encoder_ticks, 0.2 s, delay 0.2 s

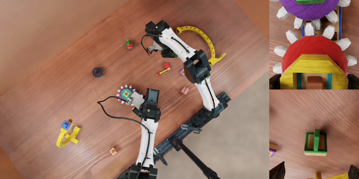R joints 0 138 117 -91 19 -37, 377 -298 71, -38 -33 -87, 66 -75 0, 65. L joints -48 99 72 -55 -12 -59, 254 21 121, 25 3 -97, 22 -97 3, 56. Camera 253 65 1273, 7 -6 -100, -61 -79 0
2051,3623,3375,1012,2262,1624,65,1504,3173,2863,1424,1916,1372,56

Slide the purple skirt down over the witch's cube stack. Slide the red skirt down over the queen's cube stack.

2051,3623,3375,1012,2262,1624,64,1499,3207,2908,1402,1904,1333,16
